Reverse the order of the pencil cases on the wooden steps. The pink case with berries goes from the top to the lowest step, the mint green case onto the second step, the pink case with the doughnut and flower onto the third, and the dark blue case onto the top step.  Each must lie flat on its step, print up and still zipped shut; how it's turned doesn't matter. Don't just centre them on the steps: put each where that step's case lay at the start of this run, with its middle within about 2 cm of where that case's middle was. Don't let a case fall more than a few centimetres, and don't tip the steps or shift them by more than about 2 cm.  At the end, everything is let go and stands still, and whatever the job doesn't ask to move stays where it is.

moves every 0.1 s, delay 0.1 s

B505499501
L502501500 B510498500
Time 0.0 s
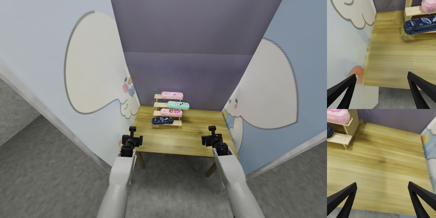C544 R582683364506560580599486503089e576654212 L442680363491558581599515500089e450654210 E500544

B515498500
L502501500 B518497500
B520497500
B520497500
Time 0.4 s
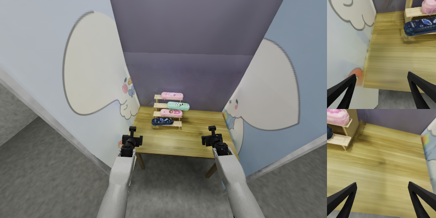C544 R582683366506560580599486503089e578654214 L442681364490558581599515501089e451654212 E500544

B520497500
B520497500
B520496500
B520496500
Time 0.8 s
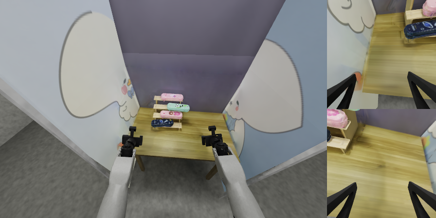C543 R585681366505560580599486504089e581653213 L445679363490558581599515501089e455653210 E500544

B520496500
B520496500
B520497500
B520497500
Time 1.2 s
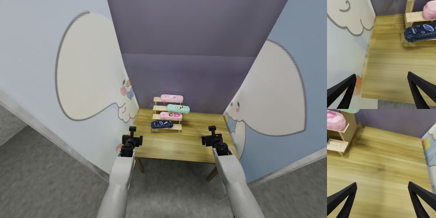C544 R585679364506560580599486503089e580651212 L445677363491558581599515500089e454651210 E500544

B520497500
B520497500
B520496500
B520496500
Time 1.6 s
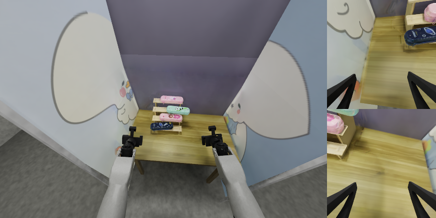C544 R584681368506560580599486503089e578652216 L443679367491558581599515500089e452652214 E500544

B520496500
B520496500
B520497500
B520497500
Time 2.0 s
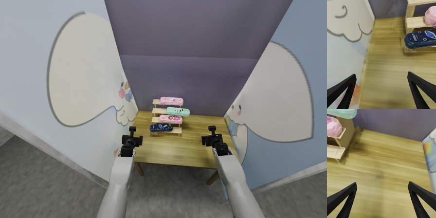C544 R585684364506560580599486503089e580656212 L445682363491558581599515500089e454656210 E500544

B520497500
B520497500
B520496500
B520496500
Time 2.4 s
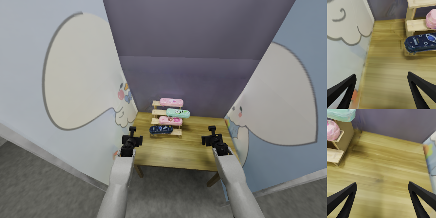C544 R580684363507560580599486502089e574655211 L440682362491558581599515500089e448655209 E500544

B520496500
B520496500
B520497500
B520497500
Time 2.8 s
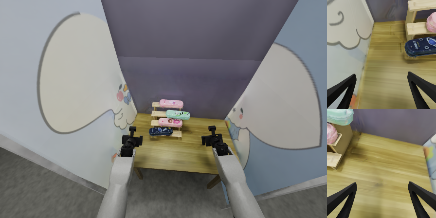C544 R584683361506560580599486503089e578654209 L444681360491558581599515500089e452654207 E500544

B520497500
B520497500
B520496500
B520496500
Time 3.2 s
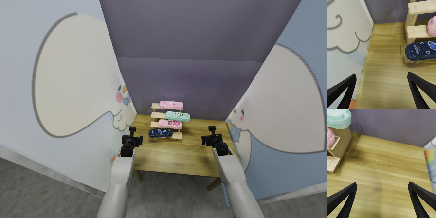C544 R581684364507560580599486502089e575655212 L441681363491558581599515500089e449655211 E500544

B520496500
B520496500
B521497500
B521497500
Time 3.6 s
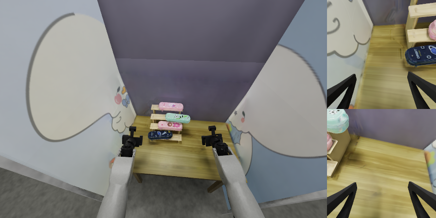C544 R584682367506560580599486503089e579654215 L444680365491558581599515500089e453654213 E500544

B521497500
B520497500
B520496500
B520496500
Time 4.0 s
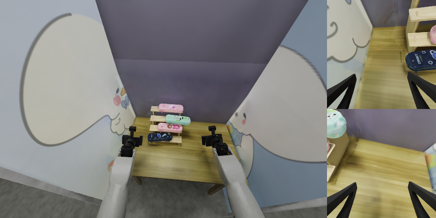C543 R583678371506560580599486502089e577649219 L443675370491558581599515500089e451649218 E500544

B520496500
B520496500
B520497500
B520497500
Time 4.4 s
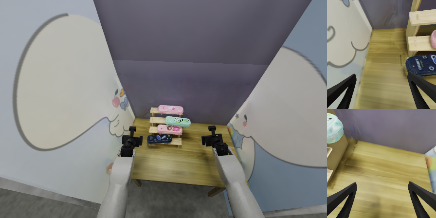C544 R582681365506560580599486502089e576653213 L442679364491558581599515500089e450653211 E500544

B520497500
B520497500
B520496500
B520496500
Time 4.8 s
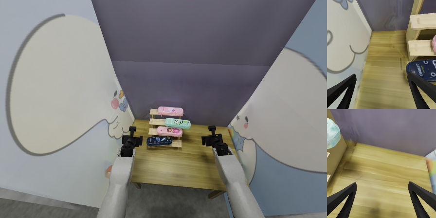C544 R583682367506560580599486503089e578653215 L443679366491558581599515500089e452653213 E500544

B520496500
B520497500
B520497500
B520497500
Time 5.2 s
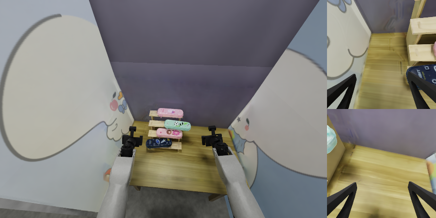C545 R588685363506560580599486503089e583657210 L448683361491558581599515501089e457657208 E500544

B520496500
B520496500
B520496500
B520497500
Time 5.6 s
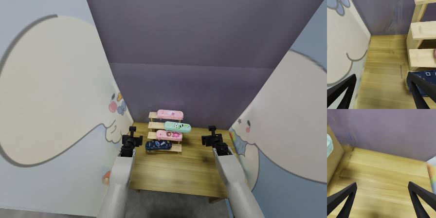C544 R586682366505560580599486504089e582653214 L446680363490558581599515502089e456653210 E500544

B520497500
B520497500
B520496500
B520496500
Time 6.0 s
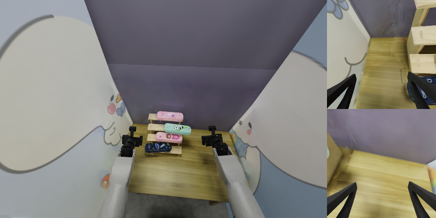C544 R582683367507560580599486502089e576654215 L442681366491558581599515500089e450654213 E500544

B515497500
B510498500
B506499500
hold
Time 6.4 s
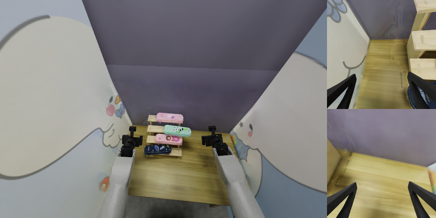C544 R583682364507560580599486502089e577653212 L443679363491558581599515500089e451653210 E500544

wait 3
L501499502e500500501
L505497505501502500500e500500504
L511494510502505501500e500500508
L518491516503508501500e500500513
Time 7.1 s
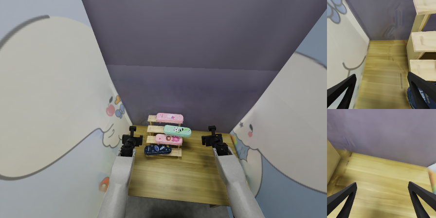C544 R583682364507560580599486502089e577653211 L444679364492558581599515499089e451653211 E500544

L524488521503510501500e499499518
L527485525504511502500e499499522
L532482528505513502500e499498525
L535480529504515503500e498497528
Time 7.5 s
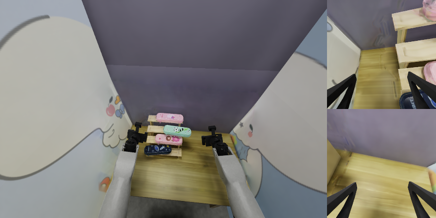C544 R583682364507560580599486502089e577653211 L454675371504554584597517485089e451653217 E500544

L537479529504517504500e498496530
L539477529505519505500e498495532
L540478527504519506500e498494533
L541480525503520507500e498492535
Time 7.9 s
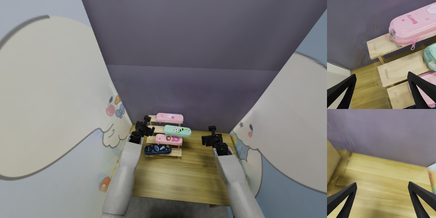C544 R583682363507560580599486502089e577653211 L471667382522551583589523462089e450651229 E500544

L541480523502521508500e497491536
L538480520502521510500e497489537
L534482518501520511500e497488536
L531485515500520512500e497487536
